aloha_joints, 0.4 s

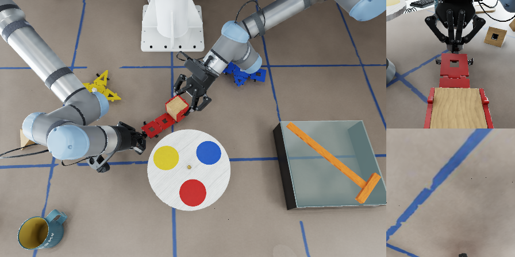R joints 45 -43 52 -47 151 117, 522 -104 44, -37 44 -82, -76 -65 0, 0. L joints -16 -120 -79 -163 -74 -27, 417 21 49, 51 -60 -61, -76 -65 0, 64. Camera 846 8 819, -41 7 -91, 5 100 5
[-0.286, -2.093, -1.372, -2.838, -1.298, -0.471, 0.72, 0.778, -0.752, 0.907, -0.820, 2.639, 2.047, 0.00]

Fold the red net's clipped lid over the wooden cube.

[-0.286, -2.093, -1.371, -2.839, -1.297, -0.472, 0.26, 0.778, -0.797, 1.172, -1.040, 2.639, 2.046, 0.00]
